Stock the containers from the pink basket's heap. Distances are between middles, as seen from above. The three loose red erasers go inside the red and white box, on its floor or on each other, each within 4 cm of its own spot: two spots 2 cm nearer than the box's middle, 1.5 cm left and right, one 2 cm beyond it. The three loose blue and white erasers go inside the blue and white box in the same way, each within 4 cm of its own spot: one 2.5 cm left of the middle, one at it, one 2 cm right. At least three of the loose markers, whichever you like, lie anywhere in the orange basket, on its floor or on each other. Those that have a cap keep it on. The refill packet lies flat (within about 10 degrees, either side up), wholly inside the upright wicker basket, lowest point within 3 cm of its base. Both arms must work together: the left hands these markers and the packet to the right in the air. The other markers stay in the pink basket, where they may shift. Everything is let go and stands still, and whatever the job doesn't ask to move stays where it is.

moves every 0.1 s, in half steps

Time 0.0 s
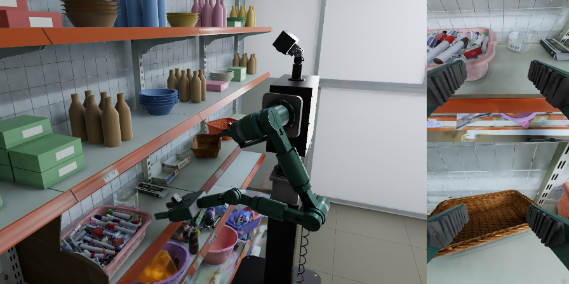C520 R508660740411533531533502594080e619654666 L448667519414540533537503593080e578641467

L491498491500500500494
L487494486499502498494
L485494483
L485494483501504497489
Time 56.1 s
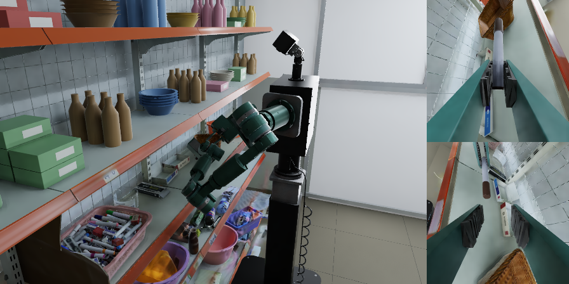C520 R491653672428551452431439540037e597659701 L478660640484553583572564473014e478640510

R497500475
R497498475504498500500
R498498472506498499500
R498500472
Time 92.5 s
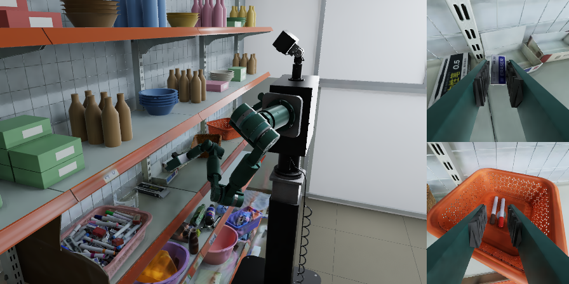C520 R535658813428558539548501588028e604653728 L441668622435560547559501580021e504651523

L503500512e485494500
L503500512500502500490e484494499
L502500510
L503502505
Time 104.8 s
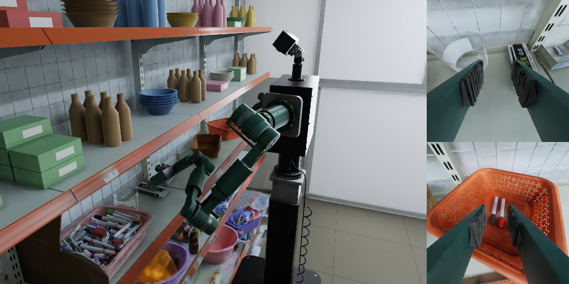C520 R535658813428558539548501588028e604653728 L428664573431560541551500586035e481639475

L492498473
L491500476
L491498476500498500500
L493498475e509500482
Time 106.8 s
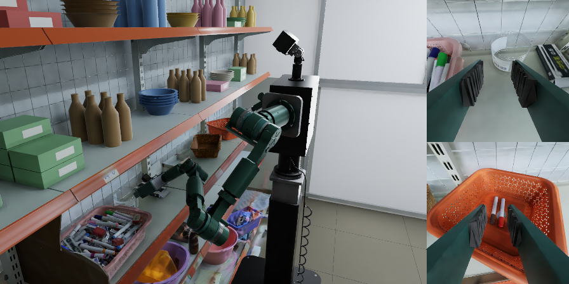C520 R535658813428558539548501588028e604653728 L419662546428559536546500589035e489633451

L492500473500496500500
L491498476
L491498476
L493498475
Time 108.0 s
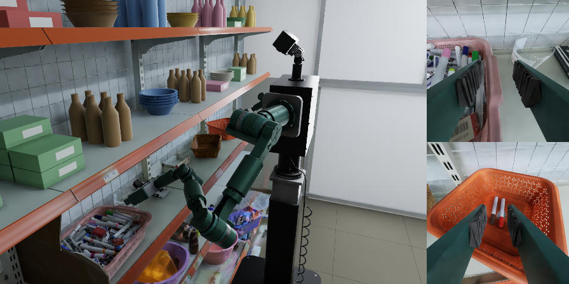C520 R535658813428558539548501588028e604653728 L414661529427559534542501591040e494624438

L491498476500498500500
L492498473
L492500473500498500500
L492500473e511492486
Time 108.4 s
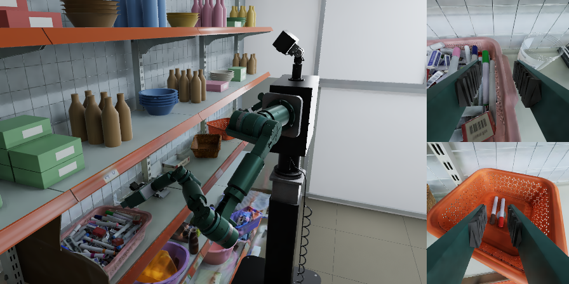C520 R535658813428558539548501588028e604653728 L412660524426559533541500591040e496620434

L493498475500498500500
L493498475
L493498475500498500500
L492500473
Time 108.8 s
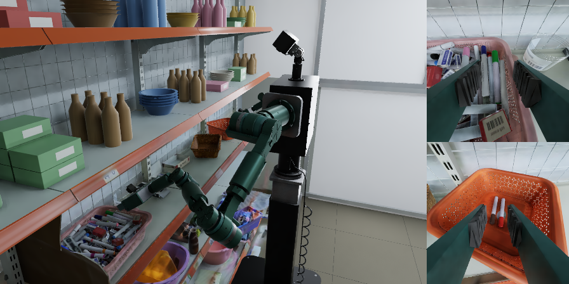C520 R535658813428558539548501588028e604653728 L410660518426559532540501592040e498618431

L492500473499498498500
L491498476
L491498476500498500500
L492498473
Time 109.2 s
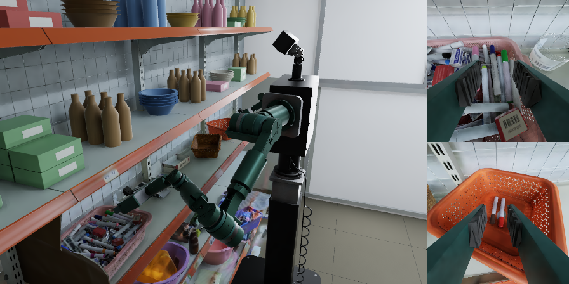C520 R535658813428558539548501588028e604653728 L408660513426559531539500592040e499614428

L493498475500498500500
L493498475
L493500475500498500500
L493500475
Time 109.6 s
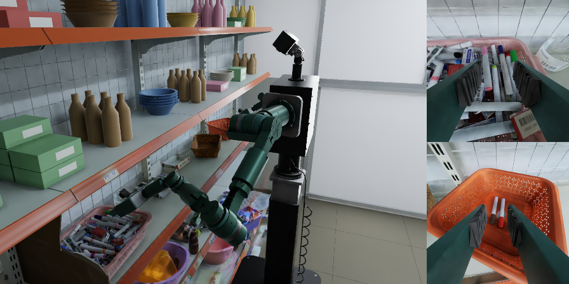C520 R535658813428558539548501588028e604653728 L406659507425559530537501593040e501610425

L493498475500498500500
L492498473
L492498473500498500500
L493500475
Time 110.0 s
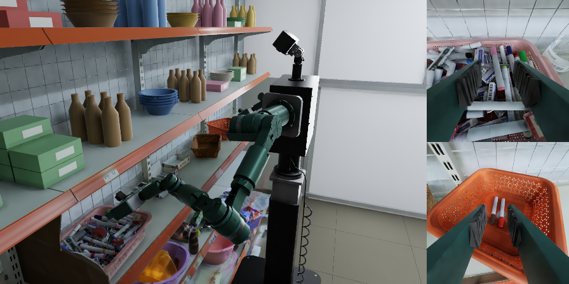C520 R535658813428558539548501588028e604653728 L404659502425559529536501593040e502607422

L496500486
L497500488500498500500
L494498483e507500497
L494498483
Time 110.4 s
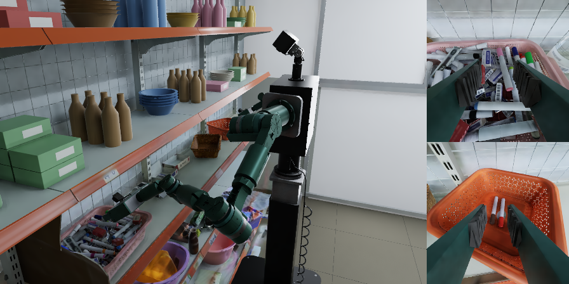C520 R535658813428558539548501588028e604653728 L403658498424559528535501594040e504605421

L495500485
L496500486500498500500
L496500486
L497500488
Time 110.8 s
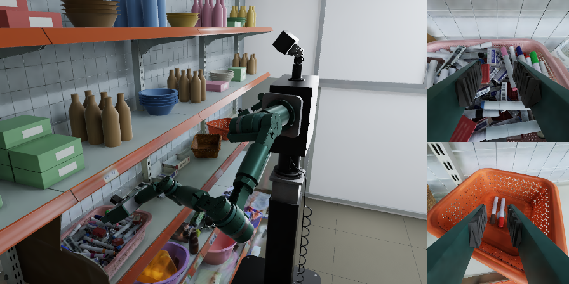C520 R535658813428558539548501588028e604653728 L402658495424559527534500594040e505604420

L498500490
L498498490
L497500493
L497500495
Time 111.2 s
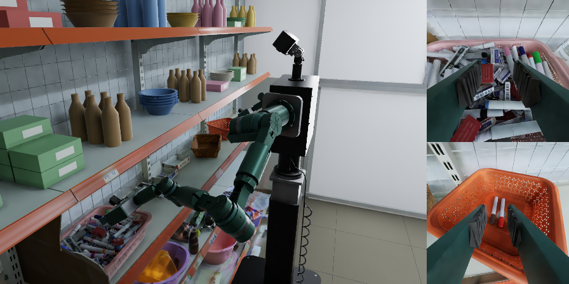C520 R535658813428558539548501588028e604653728 L402658494424559527534500594040e505603420

L498500492
L498500492500498500500
L497498493
L497498493
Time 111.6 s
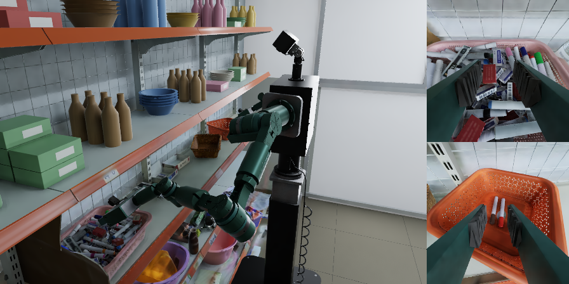C520 R535658813428558539548501588028e604653728 L401658492424559527534500594040e506603419

L498500492
L498500492
L498500490
L497500493
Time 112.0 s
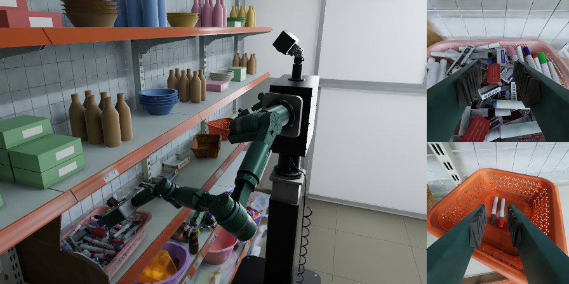C520 R535658813428558539548501588028e604653728 L401658490424559527533500594040e506601419

L497500495
hold
hold
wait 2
L496508500500498500500
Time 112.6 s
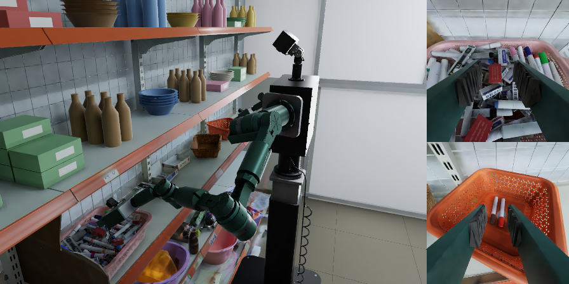C520 R535658813428558539548501588028e604653728 L400658489424559527533500594040e506602419

L493518499
L493518499500498500500
L494516501
L495508503
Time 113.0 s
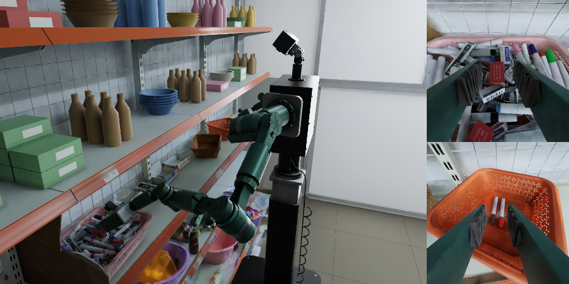C520 R535658813428558539548501588028e604653728 L399661489424559525532500595040e506605420

L496508500501498502500
L496512500
L497514499
L497512499
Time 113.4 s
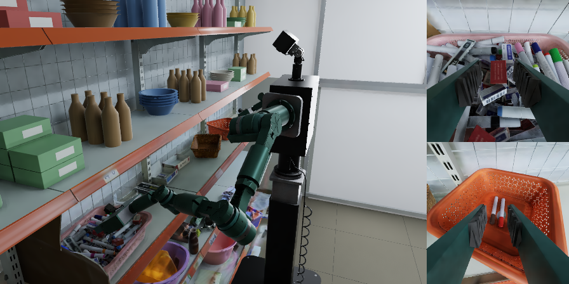C520 R535658813428558539548501588028e604653728 L398664489423559525531500595040e506608421

L496510502
L496508502
L498508501
L498508501
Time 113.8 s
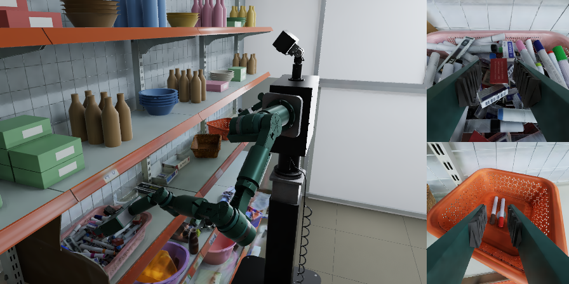C520 R535658813428558539548501588028e604653728 L397666489423559525531500595040e506609422

L498508501500498500500
L497508499
L498504501
L498504501
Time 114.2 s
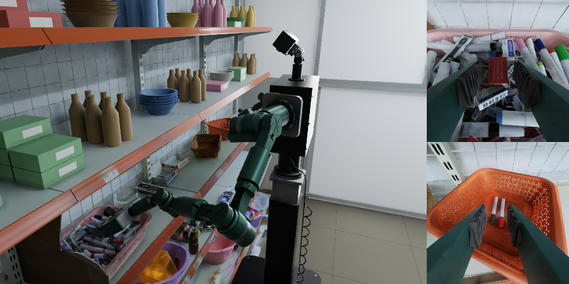C520 R535658813428558539548501588028e604653728 L397667489423558525530500595040e506611423

L498508501
L498508501
L498508501
L497508499
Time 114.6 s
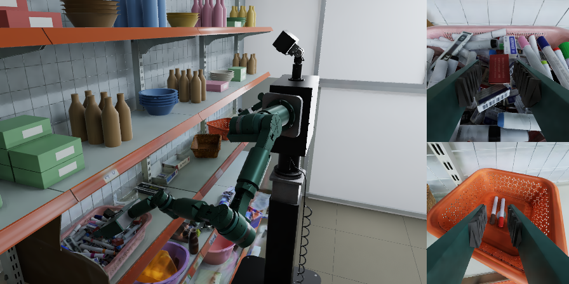C520 R535658813428558539548501588028e604653728 L396669489423559524530500595040e506612424

L498506501
L500502500500500500460
L500500500500500500460
L500500500500500500470
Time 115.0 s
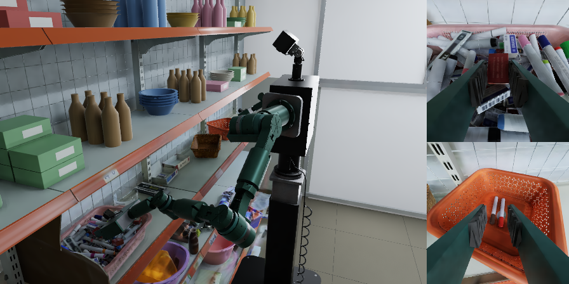C520 R535658813428558539548501588028e604653728 L396669489423559524530500595026e506612424

L500500500500500500475
L500500500500500500475
L500500500500500500476
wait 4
L500490500
L499476503
L499474503501500502490
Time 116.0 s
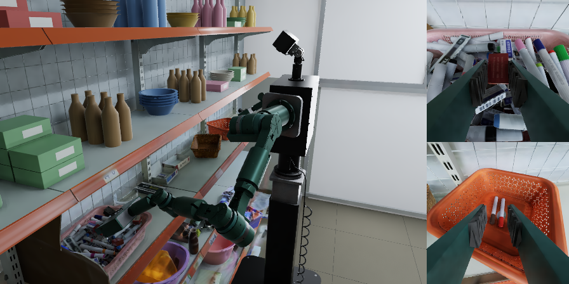C520 R535658813428558539548501588028e604653728 L396666490423558525531500595025e506611423

L500474504
L501474506501500502490
L501474506
L502476508501500502490
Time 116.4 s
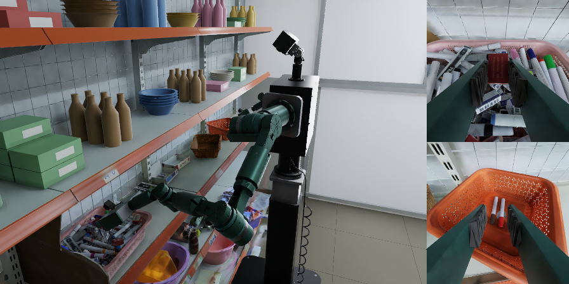C520 R535658813428558539548501588028e604653728 L396661492422557526531500595025e505609422

L500484504
L502492510
L507492521500502500490
L509490524
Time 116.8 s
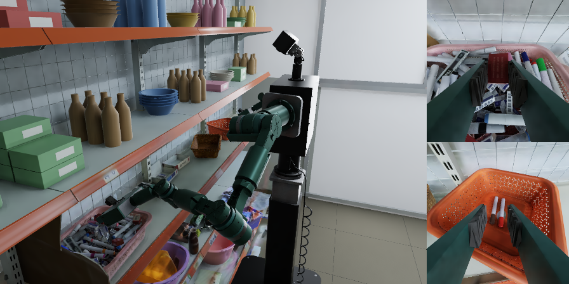C520 R535658813428558539548501588028e604653728 L398658495422556527532500595025e504609423

L507492521
L507496523501502502490
L507500525
L509502524
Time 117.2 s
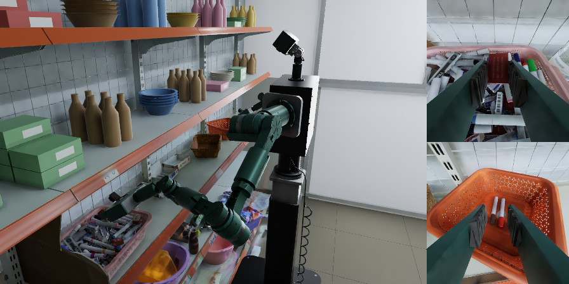C520 R535658813428558539548501588028e604653728 L399657500422556527533500594025e503611424

L507500525500502500490
L507500525
L509500524500502500490
L510502526
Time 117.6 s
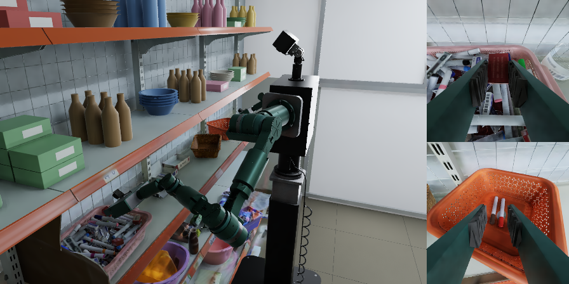C520 R535658813428558539548501588028e604653728 L401658506422556529534500594025e501613426

L507502519
L505500520500502500490
L507500523
L509502524500502500490
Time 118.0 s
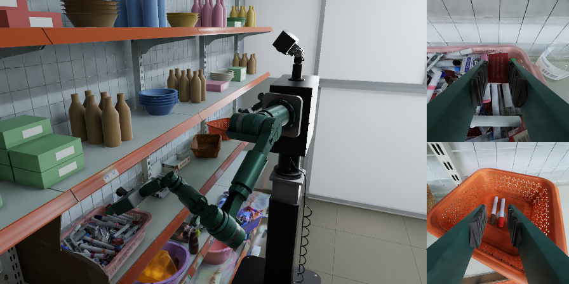C520 R535658813428558539548501588028e604653728 L403658511423556530536500593025e500616429

L509502524
L507500525500502500490
L508500527
L508500527500502500490e500524518
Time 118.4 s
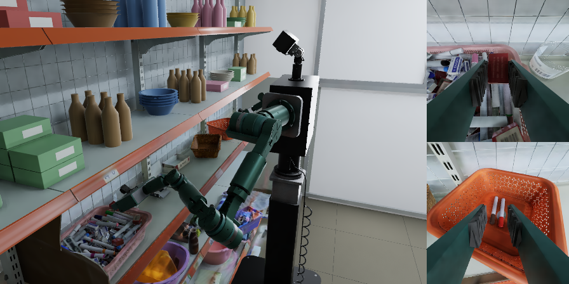C520 R535658813428558539548501588028e604653728 L405658516423556531537500593025e499620432

L507500519
L507502519500502500490
L509502524
L507500525500502500490
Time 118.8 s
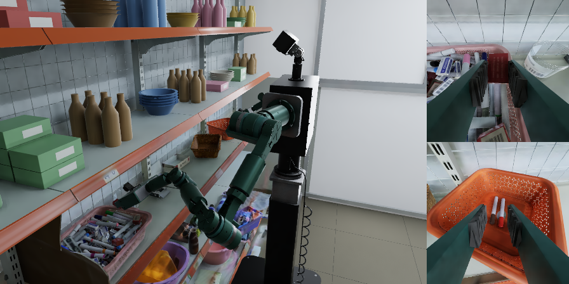C520 R535658813428558539548501588028e604653728 L406658521423556532539500592025e498623435

L507502525
L510502526500502500490
L510500526
L507500525500502500490
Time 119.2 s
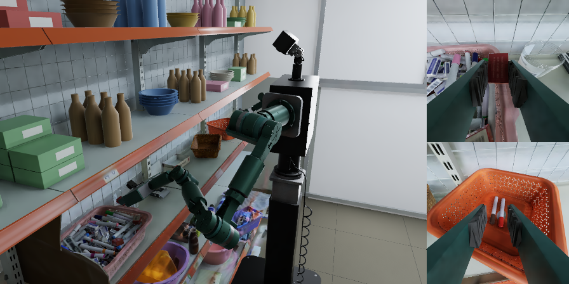C520 R535658813428558539548501588028e604653728 L408659527424556533540500592025e496627439

L505500520
L507502519500502500490
L509502524
L509500524500502500490
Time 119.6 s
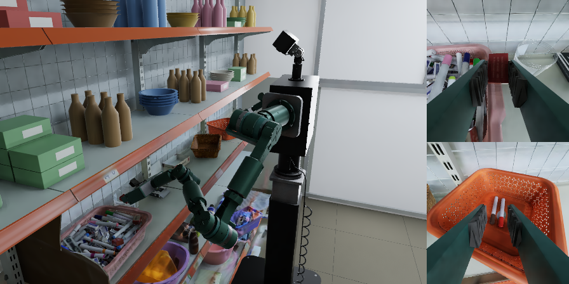C520 R535658813428558539548501588028e604653728 L410659532425556534541500591025e495629442

L507500525
L507502525501502502490
L508502527
L510500526500502500490
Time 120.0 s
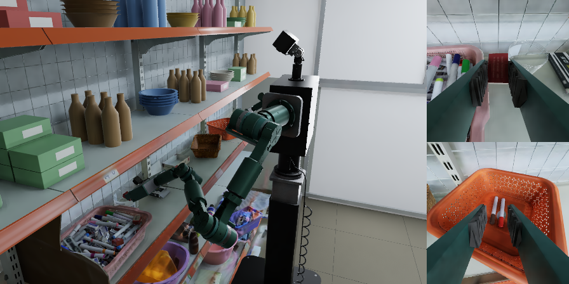C520 R535658813428558539548501588028e604653728 L412659537425555536543500590025e494632446

L507500519
L507502519500502500490
L509500524
L508500527500502500490e501522526
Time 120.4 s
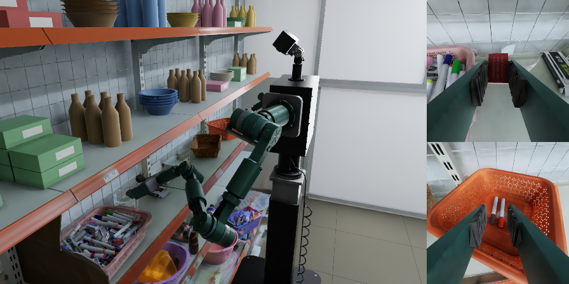C520 R535658813428558539548501588028e604653728 L414660542425555537544500590025e493635450

L507502525e503520525
L509502524500502500490
L509500524
L510502526500502500490
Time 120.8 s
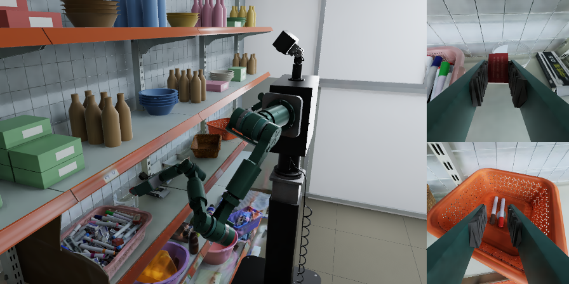C520 R535658813428558539548501588028e604653728 L416660548426555538546500589025e493638455

L508502527500504500490
L507500525
L509500524e504518527
L510502526500502500490e505518529
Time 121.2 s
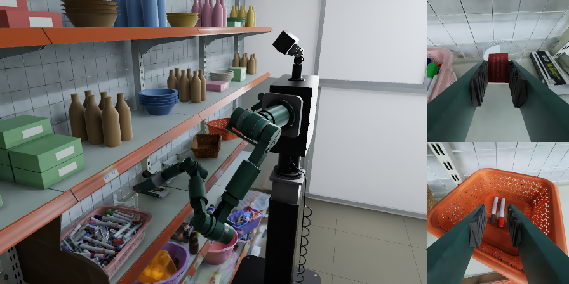C520 R535658813428558539548501588028e604653728 L418660554427555540547500588025e493641460

L508502527
L507500525500502500490
L510500526
L509502524500502500490
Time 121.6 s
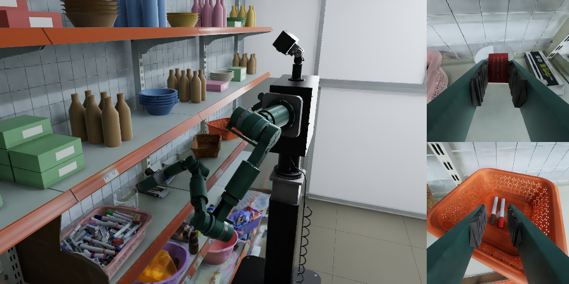C520 R535658813428558539548501588028e604653728 L419660559427555541549500587025e492643465

L507502525
L508502527500502500490
L510500526
L509500524500504500490
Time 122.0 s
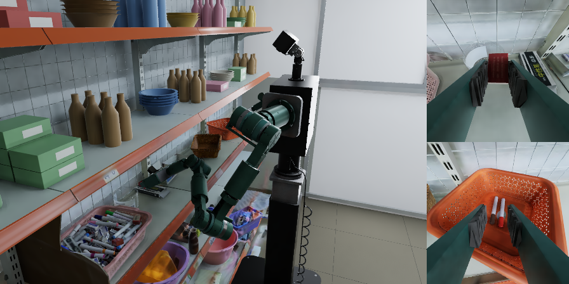C520 R535658813428558539548501588028e604653728 L421660565428555542550500587025e492645470

L507502525
L507502525e509516529
L510500526500502500490e510516531
L510502526
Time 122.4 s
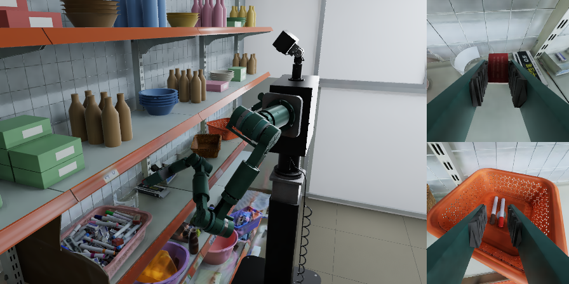C520 R535658813428558539548501588028e604653728 L423661571429555543552500585025e493647475

L510502526500502500490
L510500526
L507500525500502500490
L507502525
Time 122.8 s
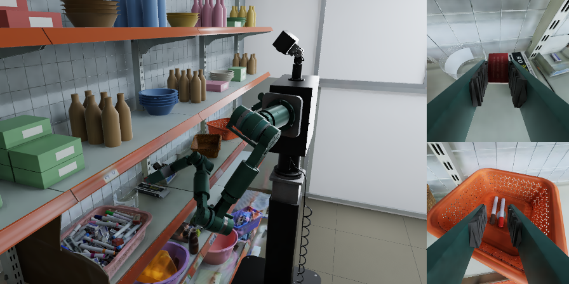C520 R535658813428558539548501588028e604653728 L425661576429555544553500585025e493648480

L509502524500502500490
L510500526
L508500527500502500490
L508502527
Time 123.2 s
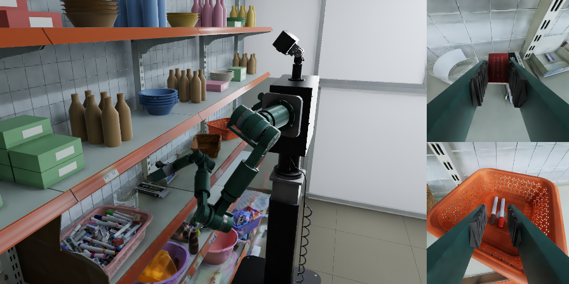C520 R535658813428558539548501588028e604653728 L427661582430555545554500584025e492649485

L509502524500502500490
L509500524
L508500527500502500490
L508500527
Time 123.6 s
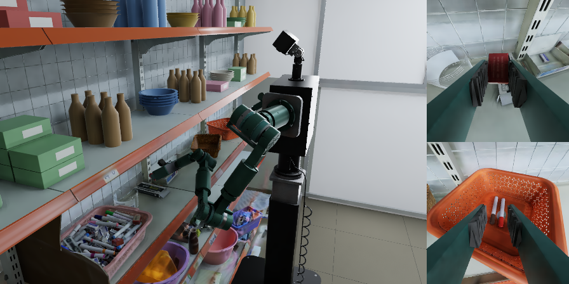C520 R535658813428558539548501588028e604653728 L429662587431555547556500583025e493650489

L509502524500504500490
L509502524
L507500525e513508527
L510500526500502500490e513508527
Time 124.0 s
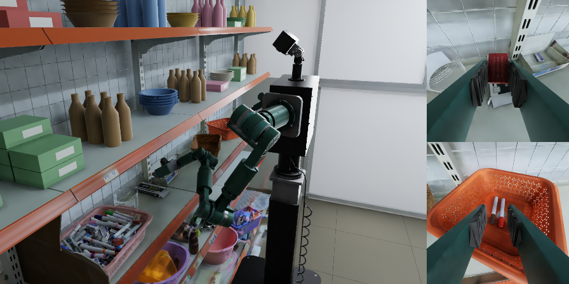C520 R535658813428558539548501588028e604653728 L431662593432555548557500582025e493651494

L510502526
L510502526500502500490
L510500526
L508500527500502500490
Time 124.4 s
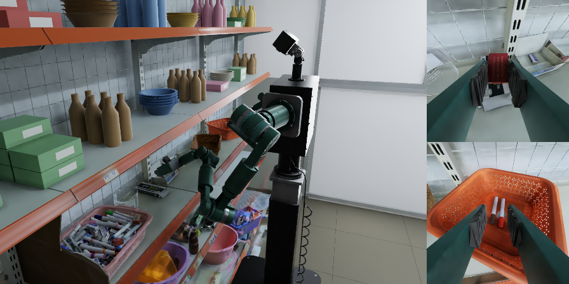C520 R535658813428558539548501588028e604653728 L433662598432555549558501581025e494651499

L508500527
L509500524502502499490
L509502524502504499490
L508502527
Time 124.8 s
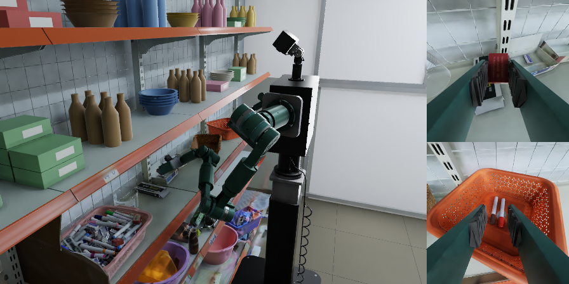C520 R535658813428558539548501588028e604653728 L434663604433555550560500580025e494651503

L510500526
L510500526500502500490
L508502527
L507502525500502500490
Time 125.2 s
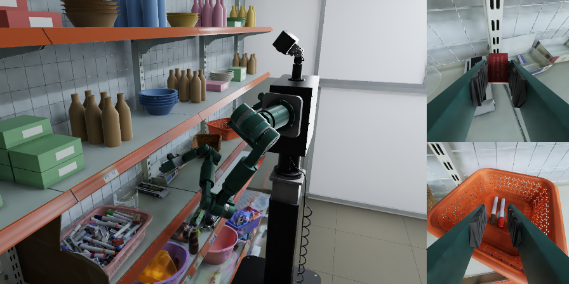C520 R535658813428558539548501588028e604653728 L436663609434555551561500579025e495651508

L510500526
L510500526500502500490
L510500526
L508500527500502500490
